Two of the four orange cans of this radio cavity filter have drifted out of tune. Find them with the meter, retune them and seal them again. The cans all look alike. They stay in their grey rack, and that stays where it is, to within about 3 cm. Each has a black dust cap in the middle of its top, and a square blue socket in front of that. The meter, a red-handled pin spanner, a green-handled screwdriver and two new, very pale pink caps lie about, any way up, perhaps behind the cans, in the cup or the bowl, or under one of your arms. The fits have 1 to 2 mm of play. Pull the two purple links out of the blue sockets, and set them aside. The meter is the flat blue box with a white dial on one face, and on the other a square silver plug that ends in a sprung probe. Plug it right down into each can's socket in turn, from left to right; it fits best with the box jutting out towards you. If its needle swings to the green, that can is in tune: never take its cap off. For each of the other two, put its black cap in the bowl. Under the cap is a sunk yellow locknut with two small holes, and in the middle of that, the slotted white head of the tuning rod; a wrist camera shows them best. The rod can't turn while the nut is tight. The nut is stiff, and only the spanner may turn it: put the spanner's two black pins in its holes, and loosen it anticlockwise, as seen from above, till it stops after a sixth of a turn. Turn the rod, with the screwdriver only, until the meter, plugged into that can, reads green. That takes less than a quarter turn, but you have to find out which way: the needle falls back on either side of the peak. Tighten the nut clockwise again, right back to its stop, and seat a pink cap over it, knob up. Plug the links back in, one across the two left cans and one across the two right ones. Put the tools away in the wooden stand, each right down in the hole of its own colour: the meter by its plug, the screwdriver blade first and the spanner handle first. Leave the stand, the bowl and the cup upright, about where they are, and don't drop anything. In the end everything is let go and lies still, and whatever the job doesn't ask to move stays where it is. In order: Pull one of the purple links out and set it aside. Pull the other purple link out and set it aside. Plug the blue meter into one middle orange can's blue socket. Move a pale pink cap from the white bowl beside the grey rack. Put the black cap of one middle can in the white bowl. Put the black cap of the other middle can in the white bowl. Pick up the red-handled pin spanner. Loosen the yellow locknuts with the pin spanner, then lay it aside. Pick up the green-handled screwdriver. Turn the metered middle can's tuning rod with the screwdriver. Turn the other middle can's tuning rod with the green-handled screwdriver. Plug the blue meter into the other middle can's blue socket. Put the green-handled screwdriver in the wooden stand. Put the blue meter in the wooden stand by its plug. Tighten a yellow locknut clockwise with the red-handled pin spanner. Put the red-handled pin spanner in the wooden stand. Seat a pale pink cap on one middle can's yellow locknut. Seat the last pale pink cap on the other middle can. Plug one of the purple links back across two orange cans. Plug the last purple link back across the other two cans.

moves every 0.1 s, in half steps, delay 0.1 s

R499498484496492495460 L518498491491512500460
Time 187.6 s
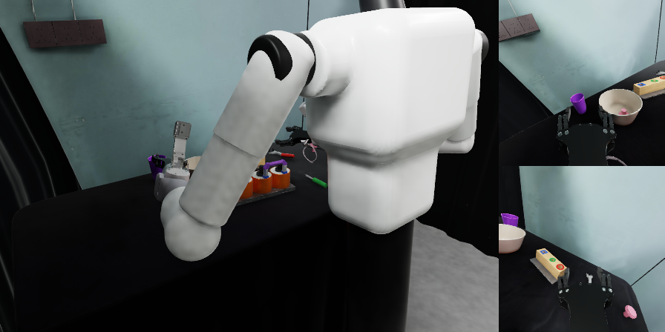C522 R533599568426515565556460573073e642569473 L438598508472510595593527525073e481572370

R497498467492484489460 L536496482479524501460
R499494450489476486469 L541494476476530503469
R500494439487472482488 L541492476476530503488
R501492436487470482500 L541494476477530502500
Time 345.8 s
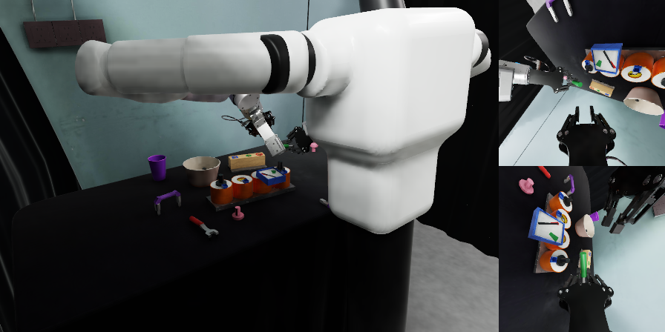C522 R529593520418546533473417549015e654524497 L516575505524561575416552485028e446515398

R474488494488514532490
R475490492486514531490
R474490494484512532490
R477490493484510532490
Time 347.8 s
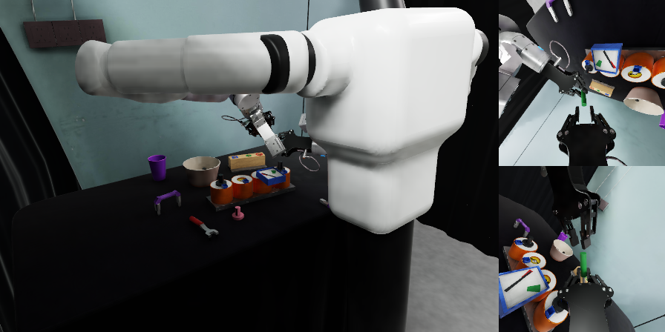C522 R518588518410506544529432567015e645542496 L516575505524561575416552485028e447515398

hold
L504510511502500501500
L507518522
L508516515
L505512512501500498500
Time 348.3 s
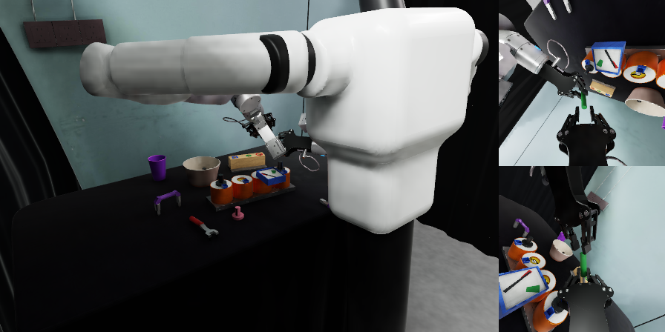C522 R518588518410506544529432567015e645542496 L517577508524560576415551486028e447516401

L504512513
L504512513
L505510512
L504508511
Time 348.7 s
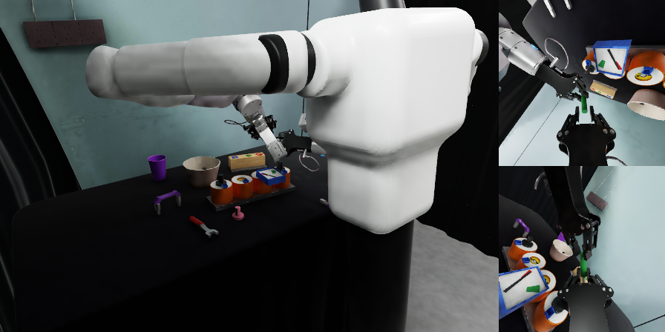C522 R518588518410506544529432567015e645542496 L518580511524560576416552486028e448517404

L503508508
L503506508
L504508509
L502504505
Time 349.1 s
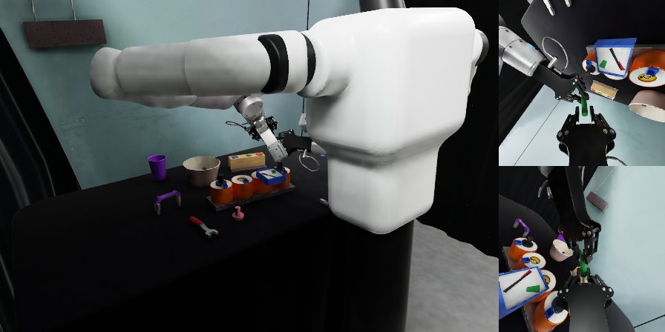C522 R518588518410506544529432567015e645542496 L518581512524560576416552486028e449518405

hold
L500500500502500501471
L500500500502500501471
L501502498500500500483
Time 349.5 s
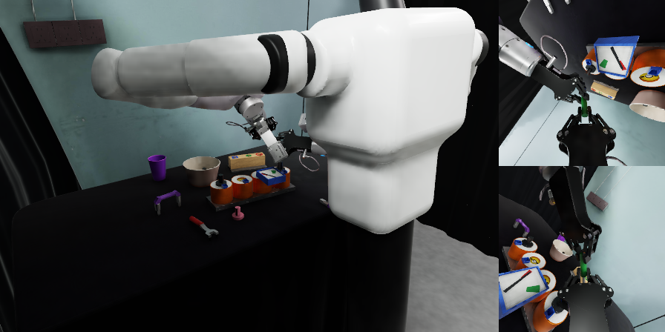C522 R518588518410506544529432567015e645542496 L518581513524559577416552486016e449518406

L501500498500500500486
L501500498500500500486
L501500498500500500486
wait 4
R499500502500500500517
R499500502500500500517
R500500500500500500514
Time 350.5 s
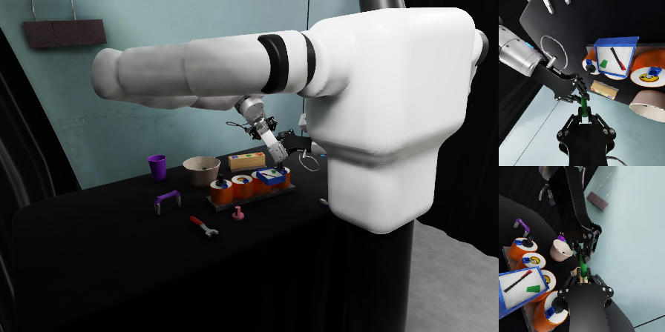C522 R518588518410506544529432567027e645542496 L519581513524559577416552486015e449518406

hold
hold
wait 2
R515498492
R531496484
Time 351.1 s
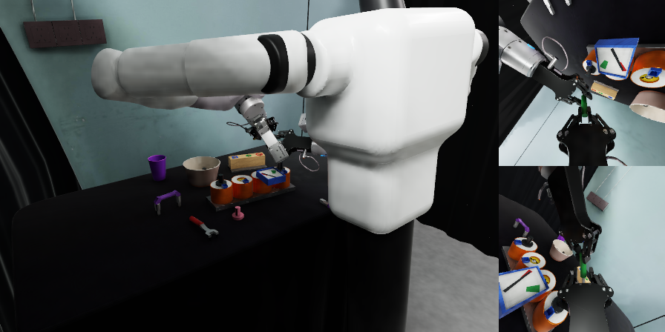C522 R518588518410506544529432567030e646541496 L519581513524559577416552486015e449518406

R555498497 L498500499497506505490
R568500512 L497500496492510512490
R558502518 L496496500495508511490
R555500524 L497494501495510511490
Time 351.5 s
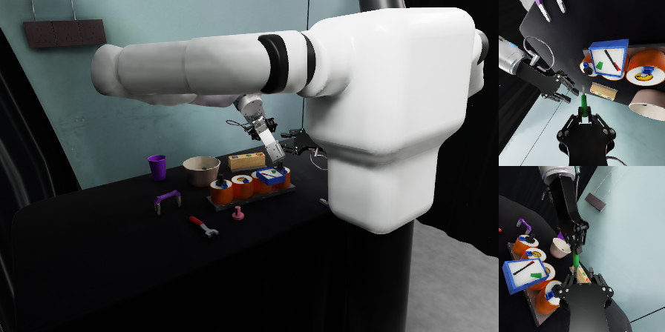C522 R530587519410506544529432567030e654536493 L518582512525564573412547489015e449516407

R560498533 L496496495490512515490
R568502543 L495494497491514518490
R545502530 L497494501495510511490
R537502524 L494494499490512515490
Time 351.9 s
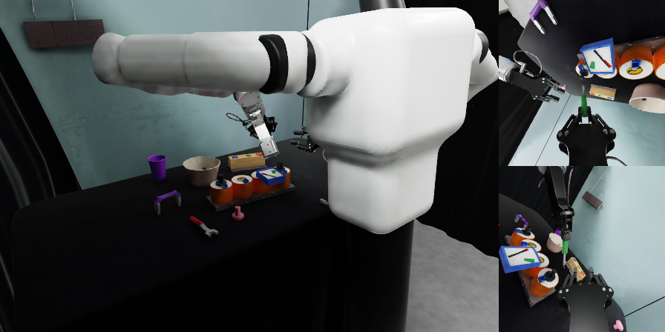C522 R539586524410505544529432568030e659530491 L518582511524570567408538494015e450512409

R537498521 L492496494486518524490
R528502519 L493490496485522526490
R512502508 L493492496483524525490
L490492497485524526490
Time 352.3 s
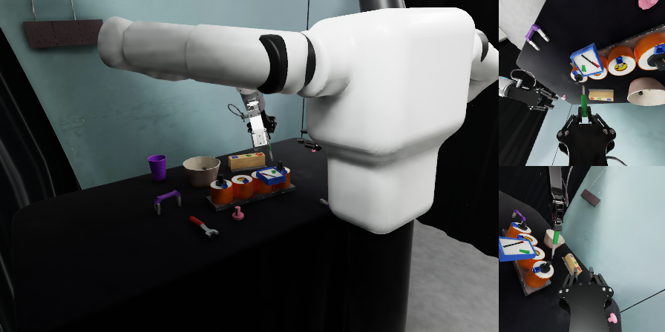C522 R545586527410506544529432568030e661528490 L517582508521581555403523503015e452505414

L491492495484524523490
L494492495482526522490
L493492496483528520490
L493494496484526519490e526480533
